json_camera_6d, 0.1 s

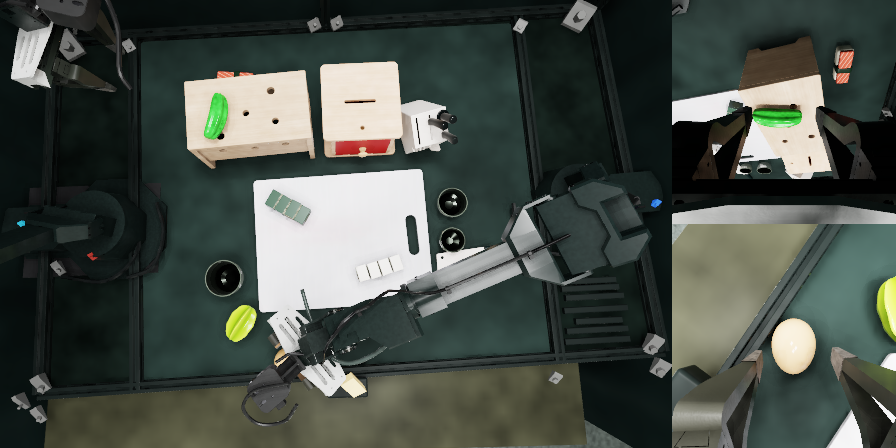R -83 239 648, -44 47 77, -64 -76 10, 55. L -327 -229 526, 38 18 91, 14 -98 13, 54. Camera 734, 0 -14 -99
{"right": {"position": [-0.083, 0.239, 0.648], "rotation": [-0.635, 0.447, -0.630, -0.638, -0.763, 0.102], "gripper": 0.055}, "left": {"position": [-0.327, -0.229, 0.526], "rotation": [-0.912, -0.080, 0.403, 0.144, -0.981, 0.130], "gripper": 0.054}}

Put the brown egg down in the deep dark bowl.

{"right": {"position": [-0.085, 0.244, 0.660], "rotation": [-0.630, 0.449, -0.634, -0.641, -0.761, 0.098], "gripper": 0.055}, "left": {"position": [-0.327, -0.229, 0.526], "rotation": [-0.912, -0.080, 0.403, 0.144, -0.981, 0.129], "gripper": 0.055}}
